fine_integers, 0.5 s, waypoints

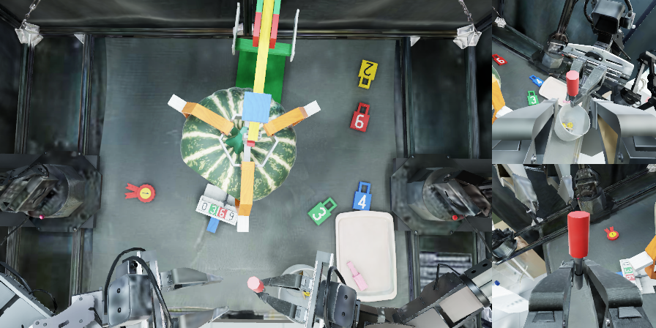R -156 -28 310, 15 94 -29, 91 -25 -33, 6. L -150 38 362, 10 -93 -35, -87 -25 43, 34. Camera 0 -2 853, 9 0 -100, 1 -100 0
-15579,-2782,31022,-17091,-10001,-9325,649,-15019,3787,36224,17695,-9539,7863,3377

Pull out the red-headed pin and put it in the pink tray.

-18411,-10360,24016,-19480,-9587,-6783,0,-14925,3687,36327,17717,-9517,7905,3414
